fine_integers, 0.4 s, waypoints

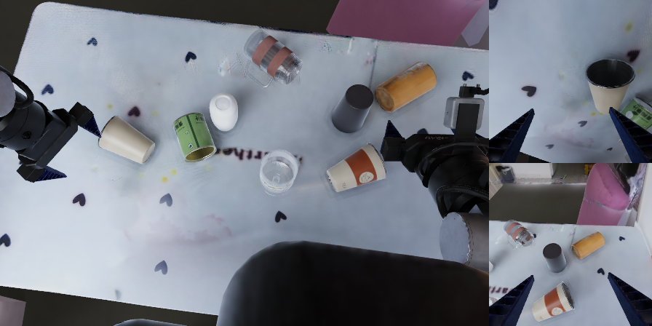R 439 -220 249, 82 11 -57, 13 -99 -1, 103. L 355 405 102, 8 -19 -98, 83 -54 17, 103. Camera 118 38 911, 31 4 -95, 13 -99 0
43900,-22044,24868,-27149,-1645,-14237,10340,35549,40528,10151,25874,13852,-280,10340

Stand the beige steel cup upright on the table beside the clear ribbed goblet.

43900,-22043,24868,-27149,-1645,-14237,10340,39981,36499,8481,24913,15089,-504,10340
